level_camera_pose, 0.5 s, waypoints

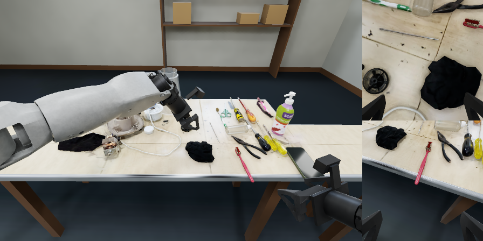R 301 418 278, -28 54 79, 94 0 34, 89. L 41 416 575, 54 82 20, 33 1 -94, 89. Base. Camera 537, 0 58 81, 100 0 0
R575605320472554579594500534089 L510604394554582520533501406089 B500500500

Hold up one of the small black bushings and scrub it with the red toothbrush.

R575605320472554579594499534089 B523511500
